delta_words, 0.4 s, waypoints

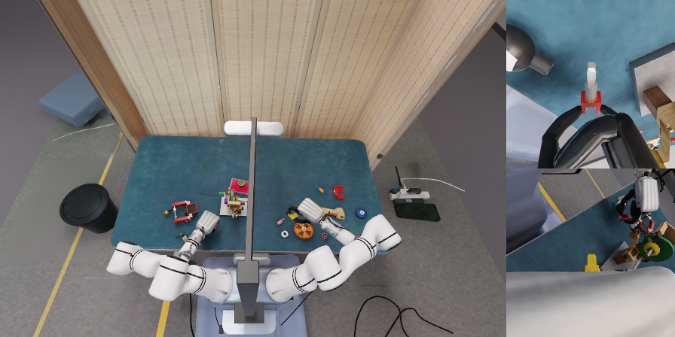R 182 1096 455, -78 61 -14, -55 -58 60, 19, tips -23 98 118, -42 113 145, -35 73 84, -48 74 69, -61 80 56. L -178 1241 458, 47 88 -2, 42 -20 89, 22, tips 26 92 113, 52 116 136, 44 73 82, 57 75 69, 70 80 55. Camera 1303, 1 84 54, 100 -1 0

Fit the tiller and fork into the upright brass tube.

R right 2 down 1 tipaway 0 close 19t500500500i500500500 L right 12 up 6 near 21 tipaway 11 cw 11 tipleft 7 close 22t500500500
